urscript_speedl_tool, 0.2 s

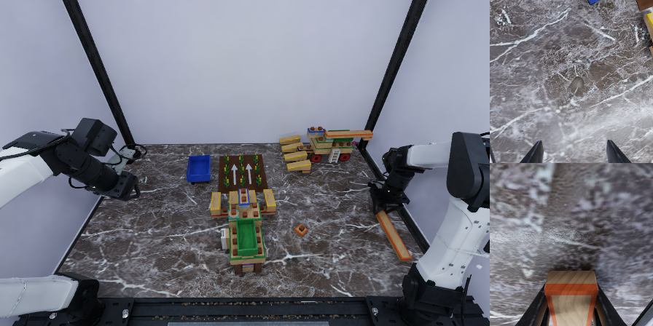R 467 647 490, 0 100 -2, 100 0 -1, 31. L -329 460 420, 10 91 40, 96 0 -26, 51. Camera 660, -1 65 76, 100 1 0

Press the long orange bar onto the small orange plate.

speedl(in_tool([0.025, -0.072, -0.091, -0.04, 0.04, -0.62]), a=5) # right
rq_move(255) # right
speedl(in_tool([0.000, 0.000, 0.000, 0.00, 0.00, 0.00]), a=5) # left
rq_move(115) # left
